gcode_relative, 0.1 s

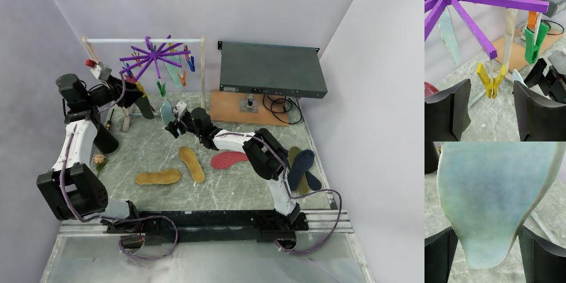R 409 169 156, 49 86 -13, 87 -48 11, 68. L 419 272 344, 65 -76 -1, -76 -65 3, 49. Camera -123 6 856, 52 -3 -85, -2 -100 2

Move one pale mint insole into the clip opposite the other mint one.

T1 G91 G1 X0.0 Y0.0 Z0.0 A0.0 B0.0 C0.0 S27.8
T2 G91 G1 X2.4 Y-2.1 Z-0.2 A0.0 B0.0 C0.0 S49.9
